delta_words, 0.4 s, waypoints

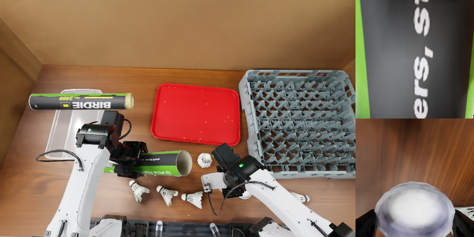R 194 801 91, 2 100 -3, -16 3 99, 67. L -107 690 137, 46 88 -10, 18 2 98, 67. Camera 891, 1 91 41, 100 -1 0

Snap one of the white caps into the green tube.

R left 2 up 8 away 3 tipaway 1 tipleft 1 close 11 L right 0 close 41
